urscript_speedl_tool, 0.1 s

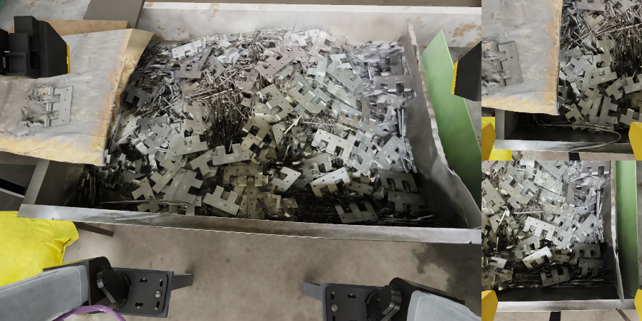R 302 249 197, 2 88 48, 100 1 -6, 93. L -288 251 245, 2 89 46, 100 -1 -3, 93. Camera 661, -2 92 39, 100 3 0

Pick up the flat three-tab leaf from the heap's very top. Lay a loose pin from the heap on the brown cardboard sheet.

speedl(in_tool([0.018, -0.075, 0.108, 0.08, 0.15, -0.19]), a=5) # right
rq_move(73) # right
speedl(in_tool([0.037, 0.053, 0.134, -0.10, -0.04, 0.39]), a=5) # left
rq_move(110) # left
